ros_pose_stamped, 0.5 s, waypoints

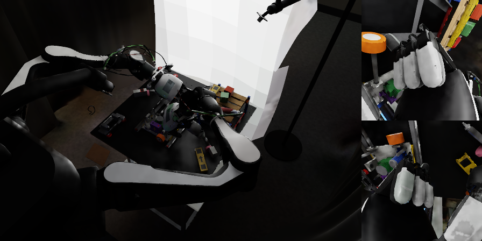R 389 -124 65, -11 -43 -89, 11 -90 42, 79, tips 33 122 72, 35 19 80, 23 74 6, 39 72 -7, 54 70 -19. L 533 46 32, -9 1 -100, -4 -100 -1, 32, tips 36 -102 74, 36 -44 77, 19 -74 13, 34 -73 -1, 49 -73 -14. Camera -164 -429 899, 55 34 -77, 53 -85 0
right_pose: {position: {x: 0.3887, y: -0.1244, z: 0.0646}, orientation: {x: 0.972, y: 0.042, z: -0.068, w: 0.220}}
right_gripper: {position: 0.0789}
right_thumb: {thumb_x: 0.0328, thumb_y: 0.1224, thumb_z: 0.0722}
right_index: {index_x: 0.0351, index_y: 0.0187, index_z: 0.0796}
right_middle: {middle_x: 0.0231, middle_y: 0.0743, middle_z: 0.0058}
right_ring: {ring_x: 0.0387, ring_y: 0.0724, ring_z: -0.0069}
right_little: {little_x: 0.0542, little_y: 0.0705, little_z: -0.0194}
left_pose: {position: {x: 0.5335, y: 0.0455, z: 0.0325}, orientation: {x: -0.999, y: 0.018, z: 0.043, w: 0.005}}
left_gripper: {position: 0.0324}
left_thumb: {thumb_x: 0.0356, thumb_y: -0.1025, thumb_z: 0.0742}
left_index: {index_x: 0.0358, index_y: -0.0442, index_z: 0.0773}
left_middle: {middle_x: 0.0193, middle_y: -0.0736, middle_z: 0.0134}
left_ring: {ring_x: 0.0340, ring_y: -0.0732, ring_z: -0.0006}
left_little: {little_x: 0.0485, little_y: -0.0729, little_z: -0.0143}

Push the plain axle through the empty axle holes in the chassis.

right_pose: {position: {x: 0.3887, y: -0.1241, z: 0.0647}, orientation: {x: 0.972, y: 0.042, z: -0.068, w: 0.220}}
right_gripper: {position: 0.0849}
right_thumb: {thumb_x: 0.0329, thumb_y: 0.1221, thumb_z: 0.0722}
right_index: {index_x: 0.0351, index_y: 0.0190, index_z: 0.0796}
left_pose: {position: {x: 0.5186, y: 0.0465, z: 0.0315}, orientation: {x: -0.999, y: 0.020, z: 0.045, w: 0.006}}
left_gripper: {position: 0.0000}
left_thumb: {thumb_x: 0.0356, thumb_y: -0.1028, thumb_z: 0.0743}
left_index: {index_x: 0.0358, index_y: -0.0441, index_z: 0.0773}
left_little: {little_x: 0.0485, little_y: -0.0729, little_z: -0.0144}
